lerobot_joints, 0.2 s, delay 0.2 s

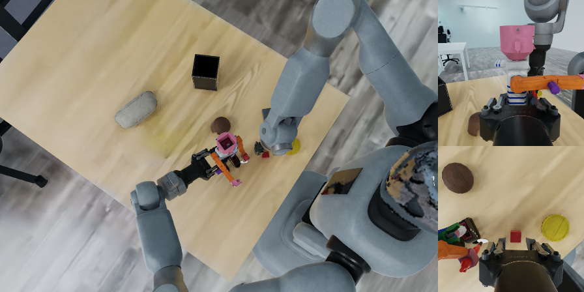R joints -135 -80 70 120 -135 33 27, 286 -59 60, 0 -1 -100, -73 -69 1, 42. L joints -1 -42 71 -75 -65 -24 70, 391 34 155, -33 -90 -27, -94 35 0, 37. Camera 251 250 1356, 14 -18 -97, -82 -57 -1
{"right_j1.pos": -135.5, "right_j2.pos": -79.8, "right_j3.pos": 70.4, "right_j4.pos": 119.6, "right_j5.pos": -135.2, "right_j6.pos": 33.1, "right_j7.pos": 27.2, "right_grip.pos": 41, "left_j1.pos": -0.6, "left_j2.pos": -41.6, "left_j3.pos": 70.9, "left_j4.pos": -74.7, "left_j5.pos": -64.7, "left_j6.pos": -24.4, "left_j7.pos": 70.3, "left_grip.pos": 37}

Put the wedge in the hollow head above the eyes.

{"right_j1.pos": -137.5, "right_j2.pos": -79.8, "right_j3.pos": 70.0, "right_j4.pos": 118.7, "right_j5.pos": -136.5, "right_j6.pos": 33.4, "right_j7.pos": 26.7, "right_grip.pos": 42, "left_j1.pos": -0.6, "left_j2.pos": -41.6, "left_j3.pos": 70.9, "left_j4.pos": -74.7, "left_j5.pos": -64.7, "left_j6.pos": -24.4, "left_j7.pos": 70.3, "left_grip.pos": 0}
